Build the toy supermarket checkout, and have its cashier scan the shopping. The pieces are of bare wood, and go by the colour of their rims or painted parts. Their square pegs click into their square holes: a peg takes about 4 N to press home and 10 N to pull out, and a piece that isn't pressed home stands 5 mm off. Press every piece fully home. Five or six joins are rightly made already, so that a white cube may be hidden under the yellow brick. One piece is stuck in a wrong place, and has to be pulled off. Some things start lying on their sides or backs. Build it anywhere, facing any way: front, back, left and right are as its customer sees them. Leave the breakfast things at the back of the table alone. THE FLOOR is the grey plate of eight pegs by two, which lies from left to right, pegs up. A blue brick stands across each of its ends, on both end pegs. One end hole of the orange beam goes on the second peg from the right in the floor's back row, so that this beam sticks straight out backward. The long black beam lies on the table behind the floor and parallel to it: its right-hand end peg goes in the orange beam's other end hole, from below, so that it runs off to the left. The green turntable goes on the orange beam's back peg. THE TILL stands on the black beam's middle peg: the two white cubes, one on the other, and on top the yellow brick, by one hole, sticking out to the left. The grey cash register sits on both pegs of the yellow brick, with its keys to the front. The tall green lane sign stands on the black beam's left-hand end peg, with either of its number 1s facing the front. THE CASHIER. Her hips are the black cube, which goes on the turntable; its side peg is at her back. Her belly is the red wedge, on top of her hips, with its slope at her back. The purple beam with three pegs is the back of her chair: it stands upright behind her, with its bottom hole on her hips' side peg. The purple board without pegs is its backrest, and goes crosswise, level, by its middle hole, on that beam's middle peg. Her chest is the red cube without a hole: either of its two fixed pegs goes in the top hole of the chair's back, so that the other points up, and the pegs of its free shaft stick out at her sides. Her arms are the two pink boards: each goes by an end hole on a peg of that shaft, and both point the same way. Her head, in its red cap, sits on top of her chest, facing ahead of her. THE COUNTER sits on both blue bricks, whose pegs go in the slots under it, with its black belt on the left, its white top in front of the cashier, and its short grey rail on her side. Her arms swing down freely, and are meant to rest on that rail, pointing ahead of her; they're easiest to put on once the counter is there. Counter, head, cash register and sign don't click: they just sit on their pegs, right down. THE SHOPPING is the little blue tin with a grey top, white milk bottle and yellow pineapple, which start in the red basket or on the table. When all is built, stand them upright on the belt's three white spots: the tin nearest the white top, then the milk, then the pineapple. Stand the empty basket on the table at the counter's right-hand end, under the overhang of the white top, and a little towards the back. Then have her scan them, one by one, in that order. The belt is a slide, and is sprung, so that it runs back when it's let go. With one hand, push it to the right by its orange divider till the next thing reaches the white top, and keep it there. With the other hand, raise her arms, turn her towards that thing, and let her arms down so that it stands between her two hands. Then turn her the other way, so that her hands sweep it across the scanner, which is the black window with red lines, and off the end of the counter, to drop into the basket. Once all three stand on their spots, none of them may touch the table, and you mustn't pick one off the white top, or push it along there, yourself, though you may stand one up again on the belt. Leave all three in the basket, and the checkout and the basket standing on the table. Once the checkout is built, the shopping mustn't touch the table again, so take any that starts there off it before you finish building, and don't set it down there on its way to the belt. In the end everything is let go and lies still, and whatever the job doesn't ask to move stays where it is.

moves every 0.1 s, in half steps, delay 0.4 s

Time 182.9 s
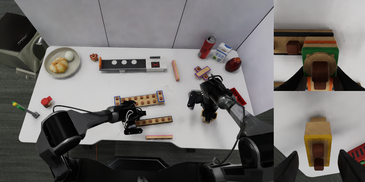C565 R583690309533594486537501593049 L488707311498599516401500485031

L496510496
L494514496498502502490
L494520494496502504490
L492524494496502504490
L490526493496502506490
L490522493496502504490
L490518493496502504490
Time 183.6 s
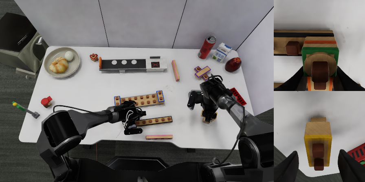C565 R583690309533594486537501593049 L488708311498599516401500484031

L490518493496502504490
L490518493496502504490
L490518493496502504490
L490518493496502504490
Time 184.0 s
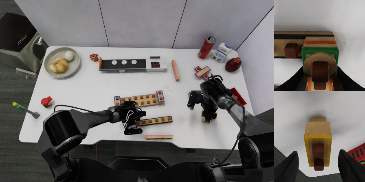C565 R583690309533594486537501593049 L488709311498599515401500485031

L490518493496502504490
L490518493496502504490
L494514496
L496508498498502502490
L500504500500502500490
L502500502
L502500502500502498490
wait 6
L502478500
L502456498
L491460511
L485466523
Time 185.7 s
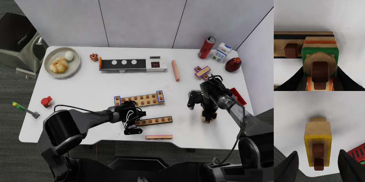C565 R583690309533594486537501593049 L488709311498599516401500486031

L482478529500496500490
L484482527
L491482517
L495484510
